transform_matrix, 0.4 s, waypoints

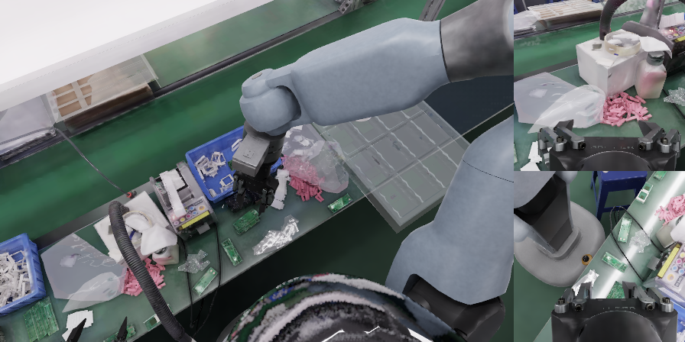R 312 -96 228, -18 25 -95, 82 58 0, 43. L 294 308 103, 69 -36 -62, -48 -88 -2, 92. Camera 98 17 918, 38 -23 -90, -52 -86 0
right matrix: -0.549 0.816 -0.181 0.312 0.778 0.578 0.248 -0.096 0.307 -0.005 -0.952 0.228; gripper: 0.043
left matrix: 0.539 -0.482 0.691 0.294 -0.317 -0.876 -0.364 0.308 0.781 -0.023 -0.624 0.103; gripper: 0.092

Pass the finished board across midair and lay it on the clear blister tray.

right matrix: -0.550 0.816 -0.180 0.312 0.777 0.578 0.247 -0.096 0.306 -0.004 -0.952 0.228; gripper: 0.042
left matrix: 0.456 -0.744 0.488 0.278 -0.559 -0.666 -0.494 0.293 0.693 -0.048 -0.719 0.079; gripper: 0.074
